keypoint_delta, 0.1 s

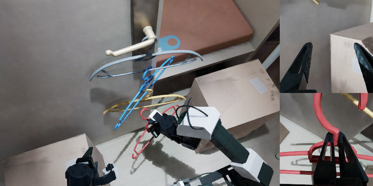R 46 1042 348, -60 57 57, 66 -5 75, 7. L -169 879 149, 5 66 75, 20 73 -66, 57. Camera 1119, 0 91 42, 100 0 0

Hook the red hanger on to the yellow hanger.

R501513505502497503493499493 L493498499499503498496496503
